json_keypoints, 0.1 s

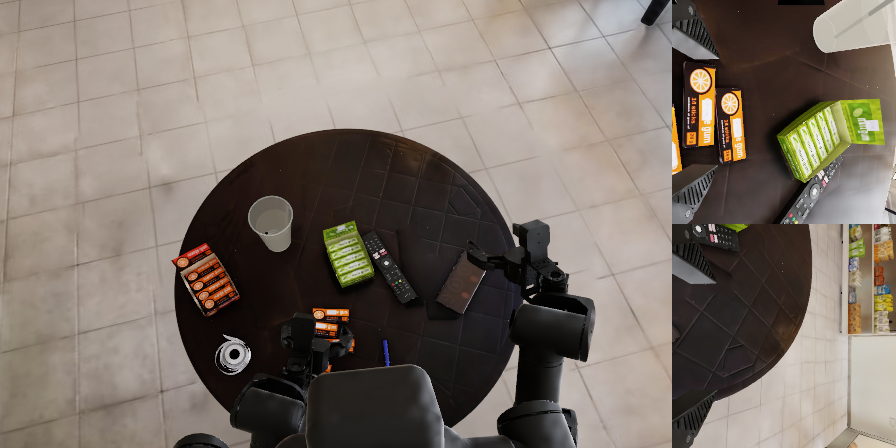R 479 -348 175, 78 20 -59, 24 -97 -2, 108. L 346 58 23, 65 -18 -74, -24 -97 2, 108. Camera 32 24 1210, 44 -2 -90, -9 -100 -2
{"right": {"points": [385.3, -371.6, 245.2, 464.3, -285.5, 175.8, 494.6, -409.6, 173.9]}, "left": {"points": [268.0, 79.4, 111.5, 330.7, -3.7, 24.1, 361.0, 120.4, 21.3]}}

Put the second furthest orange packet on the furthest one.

{"left": {"points": [270.7, 83.9, 97.5, 334.5, 4.6, 8.9, 363.4, 124.6, 8.2]}}
